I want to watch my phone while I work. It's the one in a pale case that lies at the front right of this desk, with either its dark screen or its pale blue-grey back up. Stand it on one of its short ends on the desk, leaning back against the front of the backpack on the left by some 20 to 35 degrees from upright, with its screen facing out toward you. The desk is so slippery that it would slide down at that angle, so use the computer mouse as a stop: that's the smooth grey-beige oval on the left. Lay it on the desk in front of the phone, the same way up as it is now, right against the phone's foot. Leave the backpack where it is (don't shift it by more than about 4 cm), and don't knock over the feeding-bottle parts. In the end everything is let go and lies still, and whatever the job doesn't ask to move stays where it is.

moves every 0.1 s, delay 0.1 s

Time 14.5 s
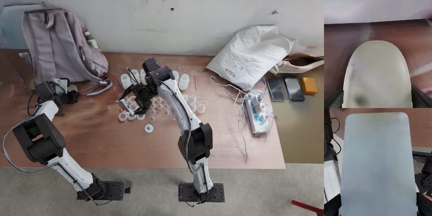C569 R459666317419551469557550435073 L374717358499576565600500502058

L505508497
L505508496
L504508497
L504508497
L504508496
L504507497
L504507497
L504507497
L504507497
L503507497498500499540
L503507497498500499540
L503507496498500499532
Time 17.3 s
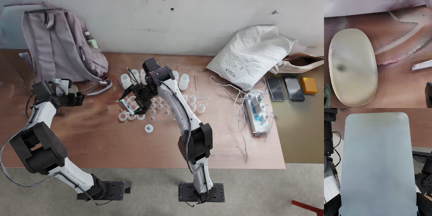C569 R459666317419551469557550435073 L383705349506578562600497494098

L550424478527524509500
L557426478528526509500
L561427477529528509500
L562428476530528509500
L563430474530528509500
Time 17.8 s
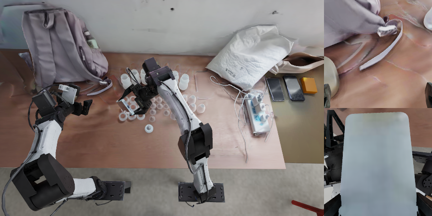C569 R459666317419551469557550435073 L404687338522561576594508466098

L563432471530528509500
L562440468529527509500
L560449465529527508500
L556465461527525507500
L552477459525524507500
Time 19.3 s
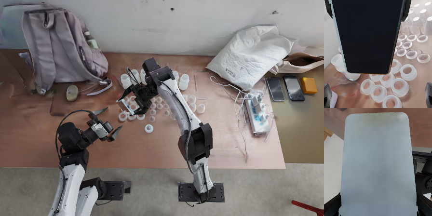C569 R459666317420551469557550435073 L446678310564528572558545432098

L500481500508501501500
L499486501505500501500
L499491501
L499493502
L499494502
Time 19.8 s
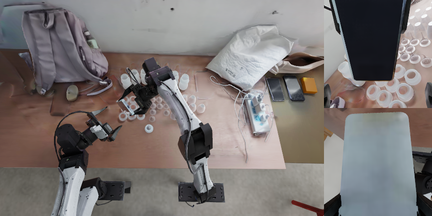C569 R459666317420551469557550435073 L447674310564524573556550434098

L498496502
L499498501
hold
hold
hold
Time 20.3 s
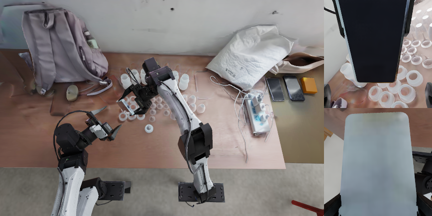C569 R459666317420551469557550434073 L447672310564523573556551435098

L503501506501500500500
L507502510
L513506517500500498500
L514510520498499497500
L512513519496498497500
L507512514495497497500
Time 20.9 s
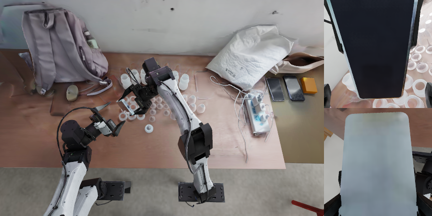C569 R459666317420551469557550434073 L451672315566519572554554436098

L506510512496497498500
L506507512498497498500
L506506512498498499500
L505506511497498499500
L505506510498498499500
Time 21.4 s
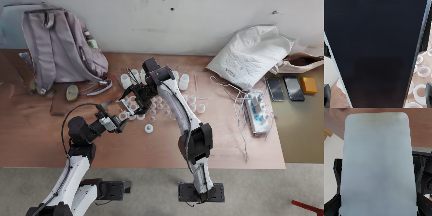C569 R459666317420551469557550434073 L455674319566520572555552435098

L505505510
L505506509498498499500
L503505508498498499500
L501504506
L500504504
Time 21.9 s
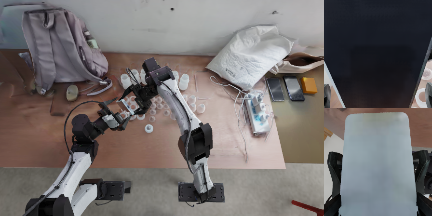C569 R459666317420551469557550434073 L456675321566520572555552435098

L501503503
L501503503
L501503502
L500503502
L500502501
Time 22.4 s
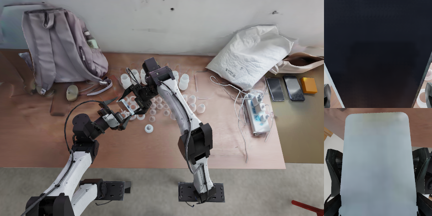C569 R459666317420551469557550434073 L457675322565520573556551435098

L500502500
hold
hold
L500501500500500500460
L500501500500500500460
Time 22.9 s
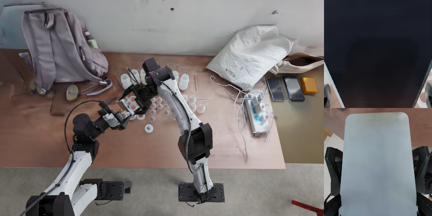C569 R459666317420551469557550434073 L456675322565520573557551435088

L500502499500500500460
L500501499500500500460
L500501499500500500460
L500501499500500500460
hold
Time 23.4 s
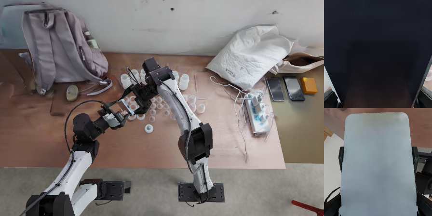C569 R459666317419551469557550435073 L457675322565520573557551435073

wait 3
R500500499500500500527
R500500500500500500527
R500500499500500500522
hold
hold
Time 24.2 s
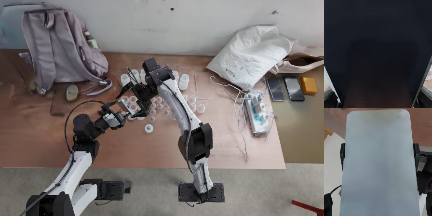C569 R459665317419550469556551435098 L456676322565521573557551435073

R501502500
R501502500
R501502500
R507501500 L499500498
R514500501501500499500 L496500497
R523499501506499497500 L488501498499499499490
R531498503512498496500 L481500499498497498490
R538497502521496493500 L467500506496492496490
R542495498528493491500 L459501511494489494490
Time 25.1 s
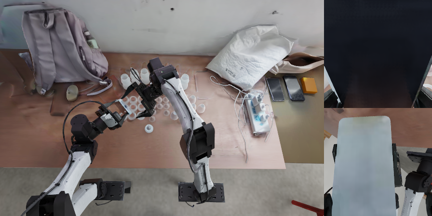C569 R465666317421553470558550436098 L452677323563521575560549437073

R541496494534491488500 L448501521490484492490
R540499493536490485500 L442501530488481489490
R539503494538490484500 L435494539489478488490
R539505496538491483500 L431490544489476488490
R541506497538491481500 L428491545488474488490
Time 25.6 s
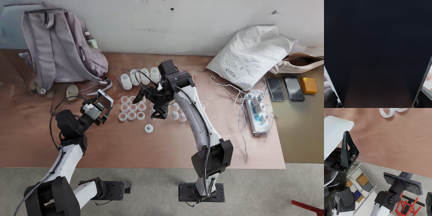C569 R479664314431571488570562465098 L431681332546528585579532447073

R542505497537492481500 L427492544489473489490
R542505498537492480500 L426492544489472489490
R543505498536492480500 L424493543488472489490
R542505498536492479500 L425494543489473490490
R543506498536493479500 L426494542491473491490
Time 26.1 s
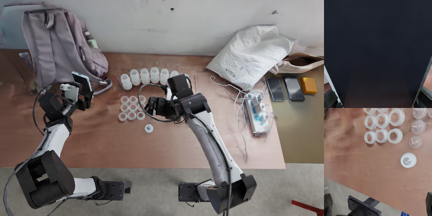C569 R492665311444581520583556502098 L404683349521541588596510472073

R543505497536493479500 L435497542493477493490
R543505497535493479500 L442501541495480494490
R542505497534493479500 L453506539497486496490
R541505497533494479500 L461509537499490498490
R537505497529494480500 L470509532501494499490
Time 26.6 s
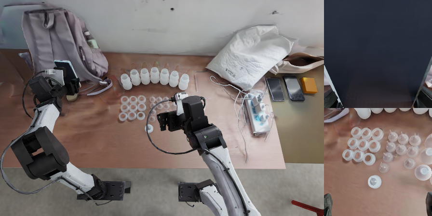C569 R506665309455571554589532532098 L384688366505550586600499495073

R532505497526495481500 L475507528502496500490
R524506499519496485500 L480500522503497501490
R519506499513497487500 L483494518503497502490
R513505501507499491500 L486488512504498503490
R509504502504500494500 L488486509504498503490
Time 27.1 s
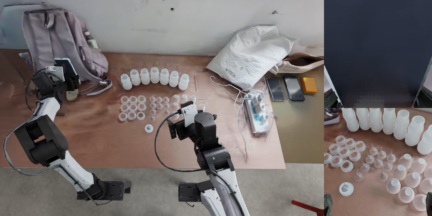C569 R515665307461559570589507544098 L379695374503552585600497499073

R507504502503501496500 L490486507503499502490
R506504502502502497500 L490487507503499502490
R506504502501502497500 L490488507503499502490
R505503502501502497500 L491490505502499502490
R505503502 L492492503
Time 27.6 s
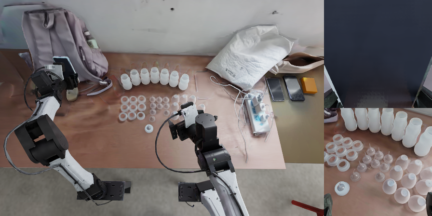C569 R516665308462559571589503545098 L378693375502550586600498499073

R503502501 L494495501
R502501501 L495498500
L498501499
hold
hold
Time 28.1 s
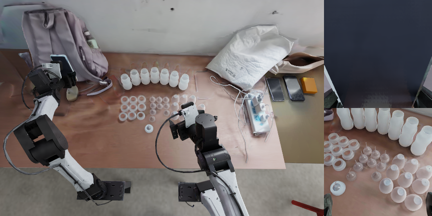C569 R517666308464559572590501544098 L376691376501549587600499500073

hold
L500506501
L500512502
L500522504
L500525504501500500490
L502526502
L504525498
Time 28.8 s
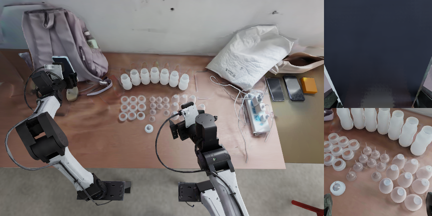C569 R517666308464559572590501544098 L375697378500548588600499500073

L505525496497500499490
L506525494496500499490
L506521494496500499490
L506519493496501499490
L507518493496501499490
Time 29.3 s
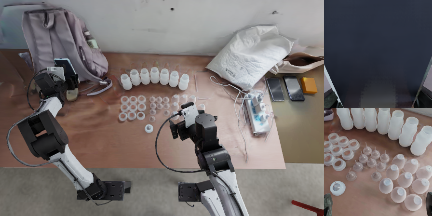C569 R517666308464559572590501544098 L374701378499549587600500501073

L507520492495501499490
L507520492495501499490
L507520492494501499490
L507520492494501499490
L507518493495501499490
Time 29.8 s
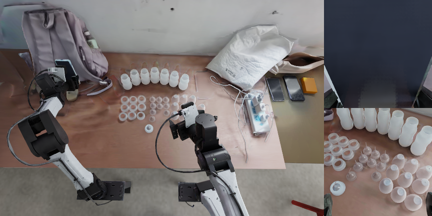C569 R517666308464559572590501544098 L374704377500551586600500501073

L506514494497501499490
L506512495
L506511495
L506511494
L506511495
L506511495
L505507497
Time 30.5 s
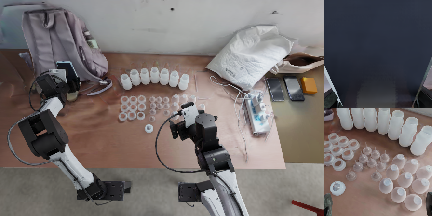C569 R517666308464559572590501544098 L375706376500553585600499501073

L504505497
L503506497
L503505497
L503505497
L502505497
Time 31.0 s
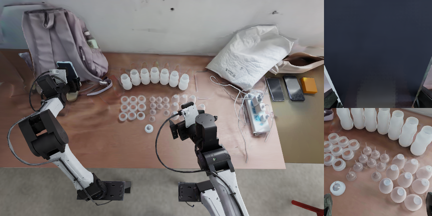C569 R517666308464559572590501544098 L375706376500553585600499500073

L502505497498500500522
L502505497498500500522
L501504497498500500519
L498495502
L497493504
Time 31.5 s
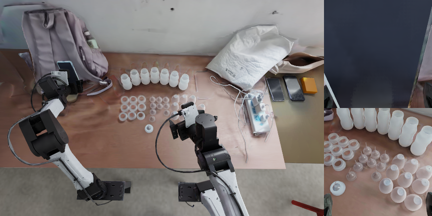C569 R517666308464559572590501544098 L376709375501555583600498500094

L497493504
L497493504
L497493504
L497492504
L498492501
L498494498
L499490492
L500486487
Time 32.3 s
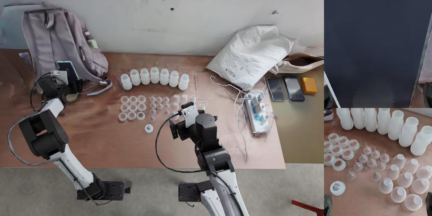C569 R517666308464559572590501544098 L375708375501555584600499500094

L501475477
L500465469502500500500
L499455463503500501500
L500451459504501500500
L503456462503502500500
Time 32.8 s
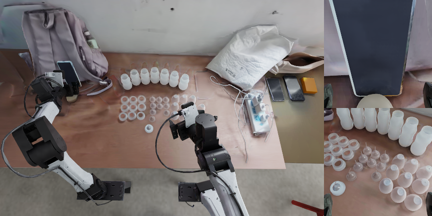C569 R517666308464559572590501544098 L375699366499555583600499502094

L504462466503502500500
L505474474502502500500
L506484479
L505493486
L505498490
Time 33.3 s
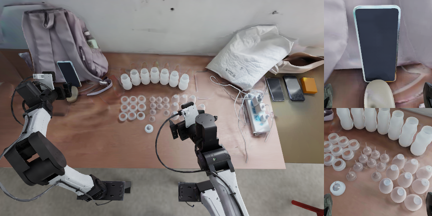C569 R517666308464559572590501544098 L374685357498553585600500502094

L505500492
L505500492
L505500492
L503498494
L502497497
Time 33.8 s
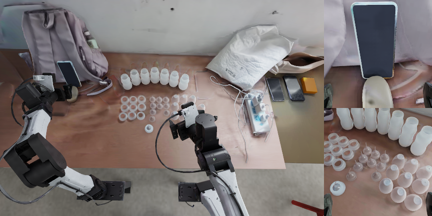C569 R517666308464559572590501544098 L375686355499553585600500501094

L501499499
hold
hold
hold
hold
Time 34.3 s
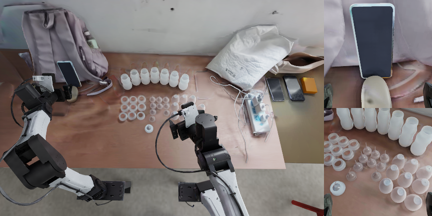C569 R517666308464559572590501544098 L376685354500552585600499500094

hold
hold
hold
hold
hold
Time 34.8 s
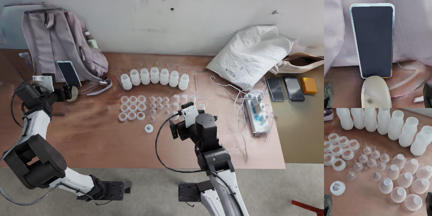C569 R517666308464559572590501544098 L376685354500552585600499500094

hold
hold
hold
hold
hold
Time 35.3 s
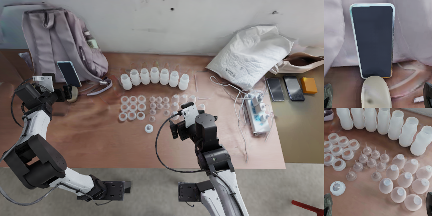C569 R517666308464559572590501544098 L376685354500552585600499500094

done
